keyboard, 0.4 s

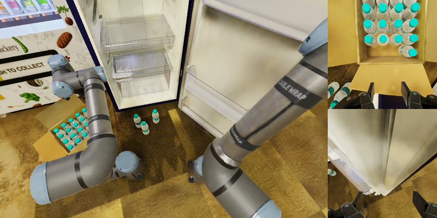R 463 364 305, 2 88 48, 100 2 -7, 88. L -476 756 529, 0 100 1, -76 -1 66, 53. Camera 1087, -1 85 53, 100 1 0

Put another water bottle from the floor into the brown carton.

L> d110 f29 s7 x1
